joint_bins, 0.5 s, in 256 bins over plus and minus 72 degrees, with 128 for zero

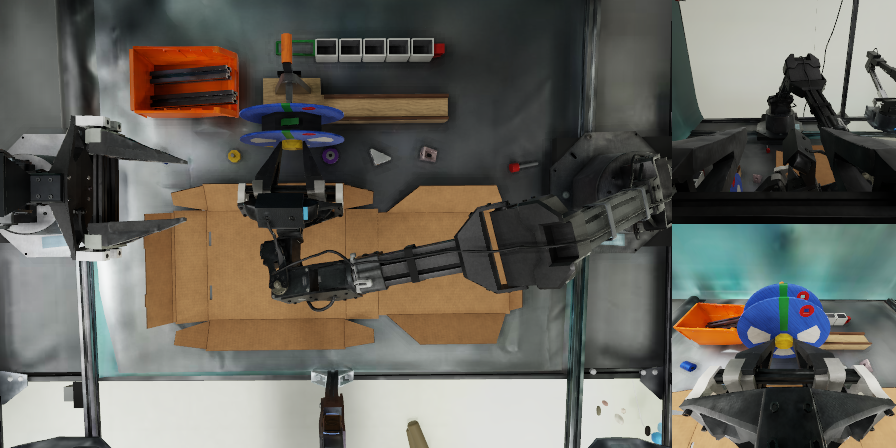R joints 14 50 -29 -65 95 113, 61 61 114, 93 -1 -36, 0 -100 4, 30. L joints 0 -55 64 -1 -9 1, -4 177 328, -2 -100 1, -100 2 0, 54. Camera -22 5 864, -3 -1 -100, 0 -100 1

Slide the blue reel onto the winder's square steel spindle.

128 130 129 127 126 130 0 128 128 128 128 128 128 255
